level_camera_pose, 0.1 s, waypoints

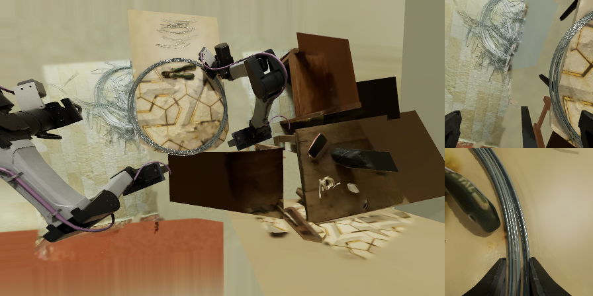R 15 862 472, -61 70 37, 53 0 85, 17. L -438 578 133, -13 90 41, 94 -2 35, 90. Camera 875, 13 99 4, 99 -13 0
R504715368439570537553500585017 L391645283487590541594498535090

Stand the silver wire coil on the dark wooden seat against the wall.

R504712368440570538553499584000
